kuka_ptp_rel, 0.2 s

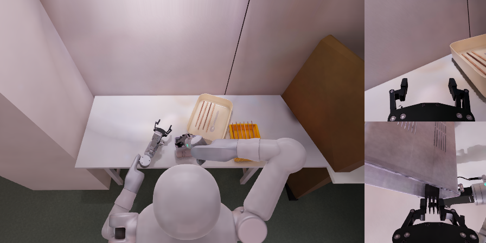R joints 125 27 -122 -113 -42 -21 35, 458 7 183, 55 35 -76, -62 78 -8, 22. L joints -13 23 26 -94 -11 2 -1, 588 97 137, 90 -43 8, -39 -88 -26, 69. Camera -81 16 1206, 54 -2 -84, -4 -100 0

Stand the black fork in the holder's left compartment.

R: PTP_REL {A1 -0.03, A2 0.06, A3 0.07, A4 0.01, A5 0.00, A6 -0.06, A7 0.04}
R: GRIP(12.9)
